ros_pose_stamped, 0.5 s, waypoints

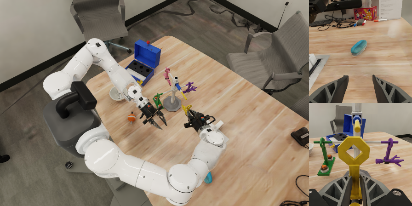R 500 -171 211, 25 91 -34, 96 -26 1, 12. L 342 -133 163, 13 -92 -38, -99 -9 -11, 33. Camera 44 -447 1146, 31 41 -86, 79 -61 0
right_pose: {position: {x: 0.4996, y: -0.1712, z: 0.2111}, orientation: {x: -0.649, y: -0.497, z: -0.460, w: 0.347}}
right_gripper: {position: 0.0116}
left_pose: {position: {x: 0.3416, y: -0.1333, z: 0.1630}, orientation: {x: 0.593, y: -0.582, z: 0.442, w: 0.338}}
left_gripper: {position: 0.0325}

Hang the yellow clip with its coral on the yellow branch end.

right_pose: {position: {x: 0.5062, y: -0.1565, z: 0.2171}, orientation: {x: -0.647, y: -0.498, z: -0.460, w: 0.349}}
right_gripper: {position: 0.0044}
left_pose: {position: {x: 0.3417, y: -0.1334, z: 0.1631}, orientation: {x: 0.593, y: -0.582, z: 0.442, w: 0.338}}
left_gripper: {position: 0.0331}
